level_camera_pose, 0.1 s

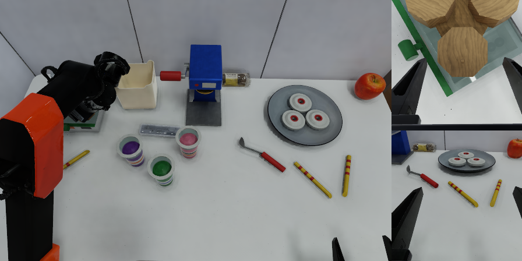R 323 527 54, -3 -4 100, 100 -2 3, 94. L -315 569 411, -57 74 36, 53 -1 85, 83. Camera 656, 0 86 50, 100 0 0
R581632263497496600600498503094 L421642353443574536553499585083

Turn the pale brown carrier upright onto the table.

L418648353443574536553500585082
